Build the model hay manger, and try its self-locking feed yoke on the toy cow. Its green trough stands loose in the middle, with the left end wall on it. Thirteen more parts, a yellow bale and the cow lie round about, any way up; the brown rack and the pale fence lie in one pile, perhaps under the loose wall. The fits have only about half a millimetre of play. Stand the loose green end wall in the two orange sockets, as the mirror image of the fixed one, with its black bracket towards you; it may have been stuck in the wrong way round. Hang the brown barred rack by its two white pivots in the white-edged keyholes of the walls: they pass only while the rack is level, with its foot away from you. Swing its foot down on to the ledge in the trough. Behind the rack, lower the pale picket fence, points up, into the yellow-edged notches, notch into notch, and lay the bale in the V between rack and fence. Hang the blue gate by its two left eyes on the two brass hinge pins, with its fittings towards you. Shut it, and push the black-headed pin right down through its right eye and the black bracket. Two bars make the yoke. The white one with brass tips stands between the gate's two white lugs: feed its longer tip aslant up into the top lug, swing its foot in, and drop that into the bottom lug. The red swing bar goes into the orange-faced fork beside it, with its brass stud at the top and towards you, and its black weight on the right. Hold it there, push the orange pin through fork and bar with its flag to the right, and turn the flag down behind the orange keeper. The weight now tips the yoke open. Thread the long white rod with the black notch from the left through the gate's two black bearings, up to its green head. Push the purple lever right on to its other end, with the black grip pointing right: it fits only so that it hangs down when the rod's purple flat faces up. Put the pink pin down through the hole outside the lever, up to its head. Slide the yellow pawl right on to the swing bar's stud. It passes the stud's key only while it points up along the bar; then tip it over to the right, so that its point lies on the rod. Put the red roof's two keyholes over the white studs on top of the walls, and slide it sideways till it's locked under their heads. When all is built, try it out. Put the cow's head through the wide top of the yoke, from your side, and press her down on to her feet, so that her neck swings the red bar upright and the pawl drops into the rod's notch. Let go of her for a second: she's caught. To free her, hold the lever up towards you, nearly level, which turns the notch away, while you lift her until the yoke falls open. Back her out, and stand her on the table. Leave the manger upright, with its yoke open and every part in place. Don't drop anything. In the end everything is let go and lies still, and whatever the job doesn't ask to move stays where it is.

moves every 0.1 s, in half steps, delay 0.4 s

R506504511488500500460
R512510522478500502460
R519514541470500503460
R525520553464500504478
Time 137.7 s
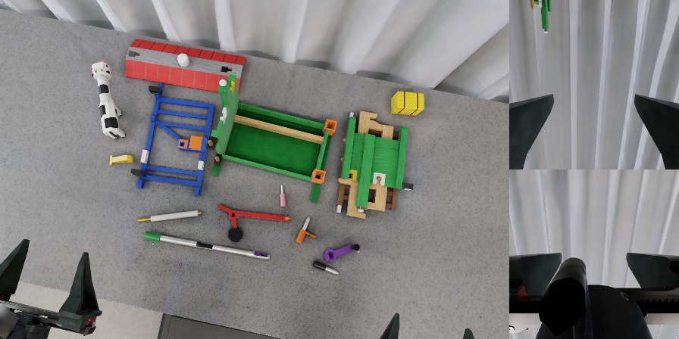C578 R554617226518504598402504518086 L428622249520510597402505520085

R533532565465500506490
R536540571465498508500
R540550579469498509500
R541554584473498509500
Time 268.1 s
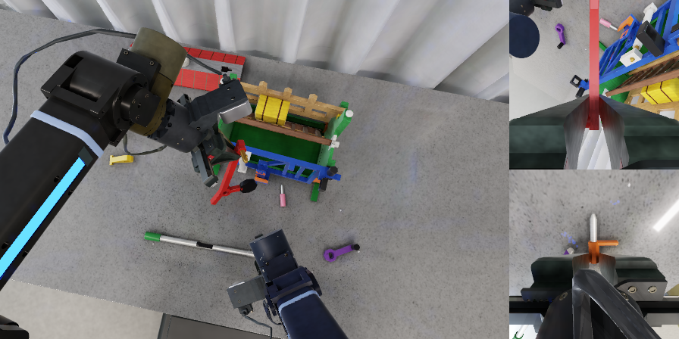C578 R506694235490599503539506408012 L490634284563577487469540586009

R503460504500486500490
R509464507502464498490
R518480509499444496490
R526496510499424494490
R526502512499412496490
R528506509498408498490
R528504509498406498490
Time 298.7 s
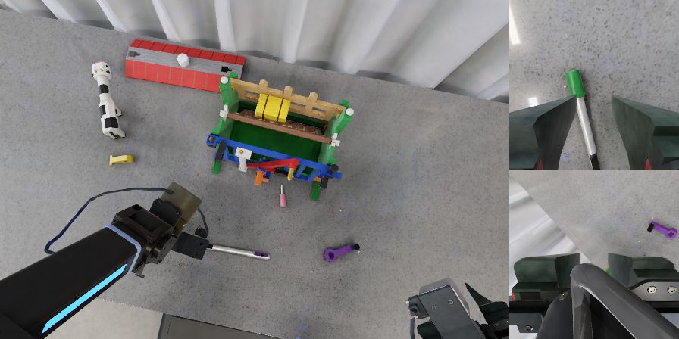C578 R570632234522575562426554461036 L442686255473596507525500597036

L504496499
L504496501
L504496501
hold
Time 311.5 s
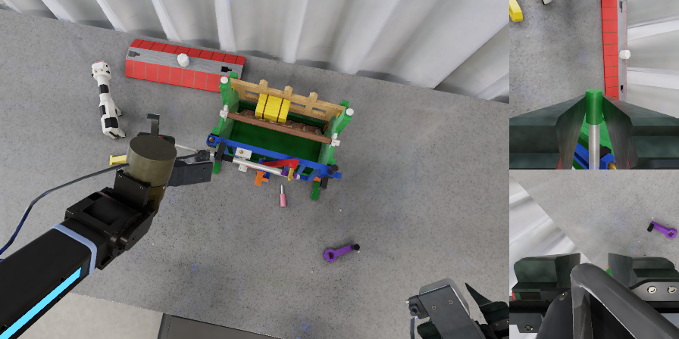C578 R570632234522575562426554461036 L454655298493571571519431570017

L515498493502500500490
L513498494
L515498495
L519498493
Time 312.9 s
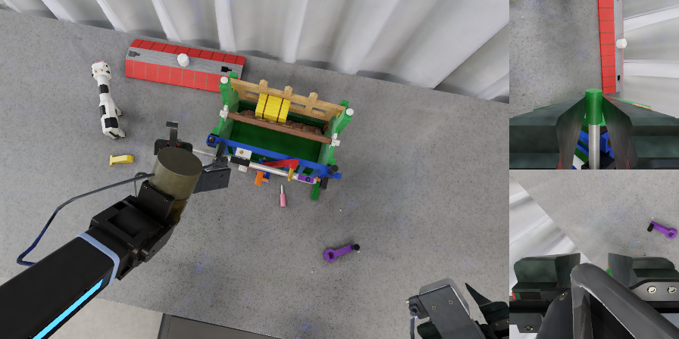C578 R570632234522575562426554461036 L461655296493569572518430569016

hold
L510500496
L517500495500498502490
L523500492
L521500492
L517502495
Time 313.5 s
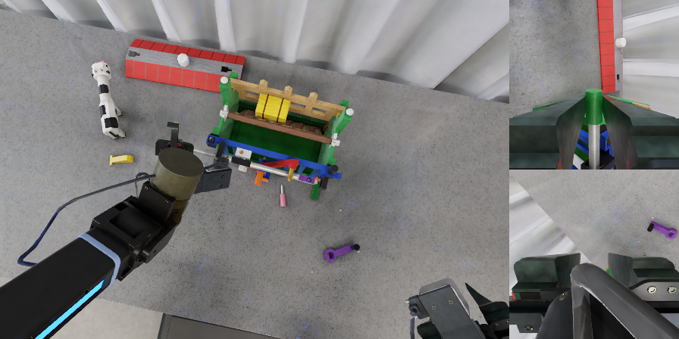C578 R570632234522575562426554461036 L462655295493569572518429568016

L519502495
L517500495
L517500495
L515500495
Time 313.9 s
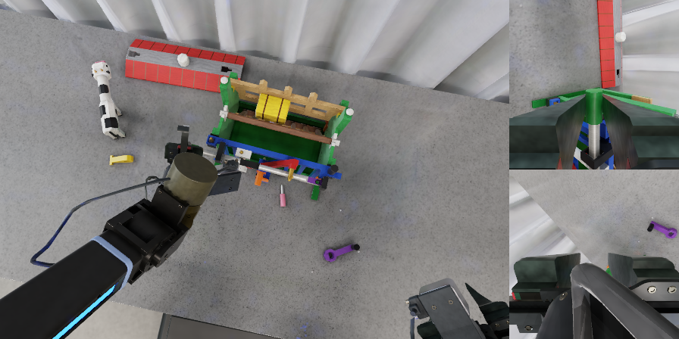C578 R570632234522575562426554461036 L466655294493568573518429568016

L513500496
L510500498
L510500498
L510500498
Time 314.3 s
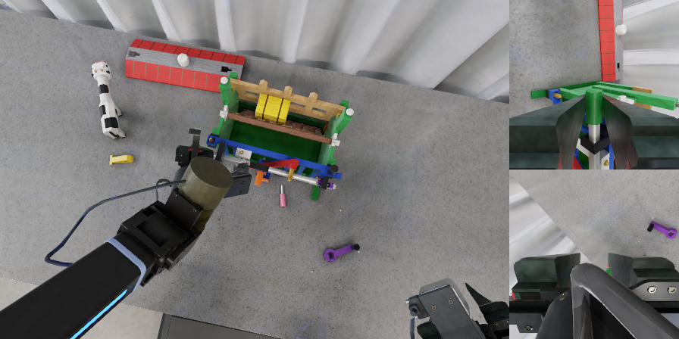C578 R570632234522575562426554461036 L471655293493568573518429568016

L510500498
hold
hold
hold
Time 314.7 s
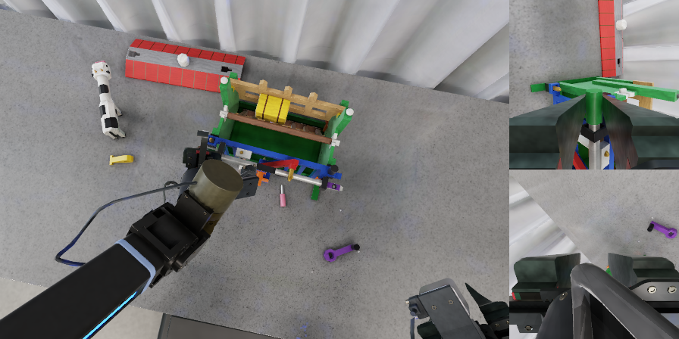C578 R570632234522575562426554461036 L473655292493569573518429568016

hold
R489522508492484487506
R478542516484468476506
R467564520478448463500
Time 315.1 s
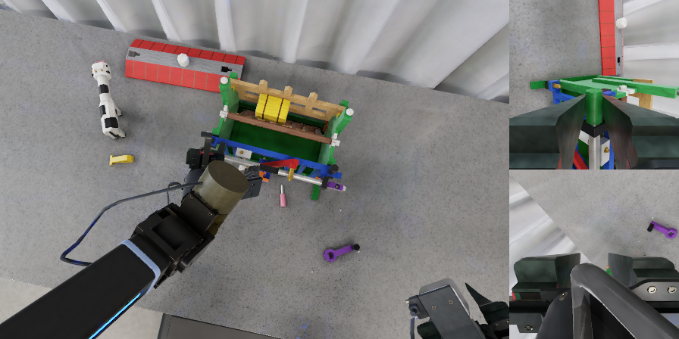C578 R570632234522575562426554461036 L474655292493569572518430569016

R461572521474436456500
R457574519474430452500
R456572518473428450500
R456572516473426450500
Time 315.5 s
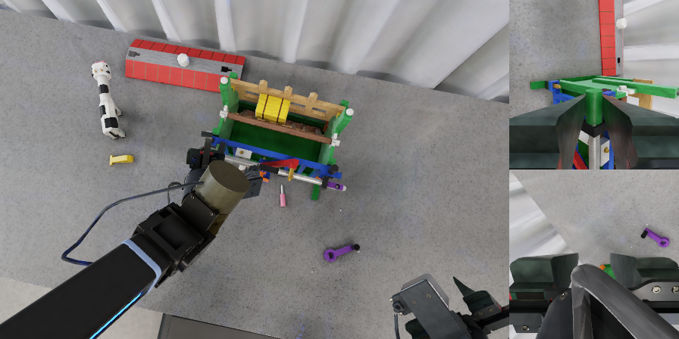C578 R566640236520578559441558444042 L474655292492569572518430569016

R456572514473424450500
R454572514475422449500
R456572514475422449500
R456572514476422451500
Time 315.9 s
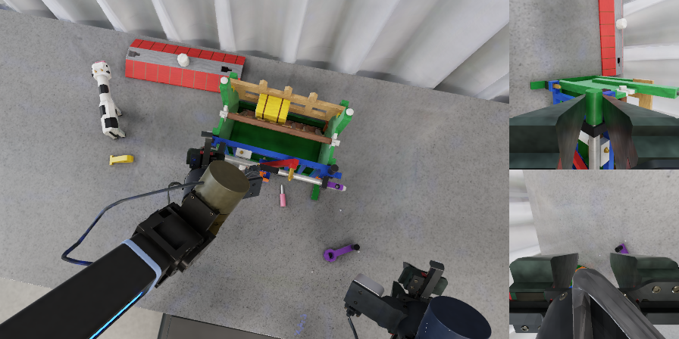C578 R557655239518583552491554417042 L474655292492569572518430569016

R456574514476422451500
R459570507478426455500
R462566502481432457500
R471558497484442464500
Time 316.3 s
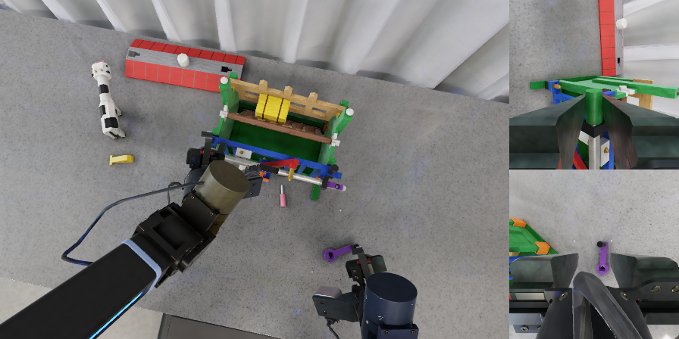C578 R546671242518587546554531421042 L474655292492569572518430569016

R477550494484452468500
R489528494491472481500
R499512492494488491500
R505506491495496495500
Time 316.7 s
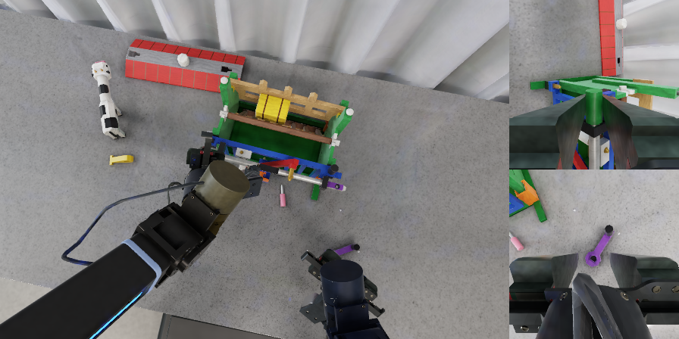C578 R539682242519588544584509446042 L474655292492569572518430569016

R504506489495498497500
R504508489495498497500
R504508487
R505504493
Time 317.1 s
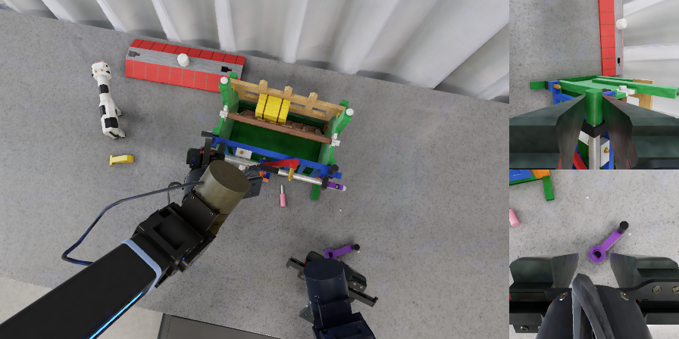C578 R537685243520587545590502456042 L474655292492568572518430569016

R503502495
hold
hold
hold
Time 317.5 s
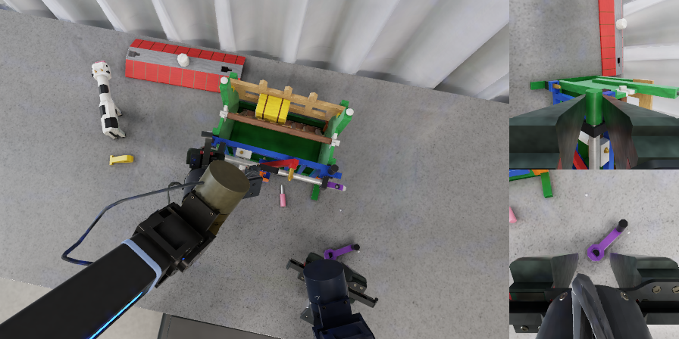C578 R537685242521588544590500457042 L474655292492568572518430569016

hold
R500510502
R501518504
R503522508
R504522512
R502522512
R499522508
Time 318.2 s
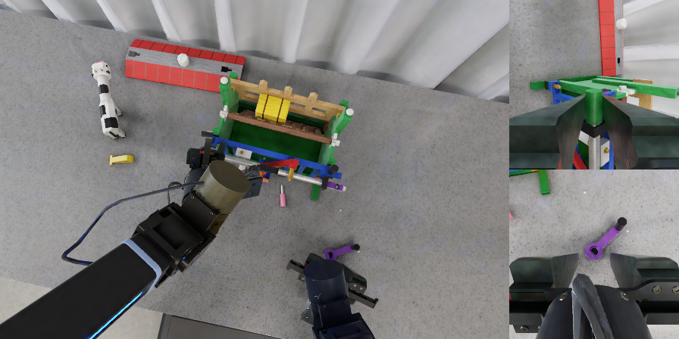C578 R537687241521588542590499457042 L474655292492569572518430569016

R499514506
R499508506
R499504504
hold
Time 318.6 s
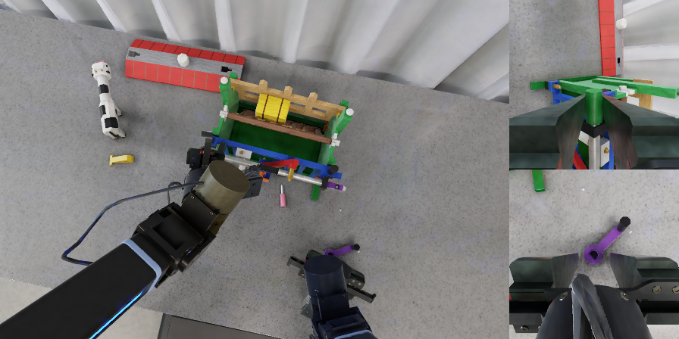C578 R538692243522588543590499457042 L474655292492569572518430569016

hold
hold
R498500502500502500460
R498500502500502500460
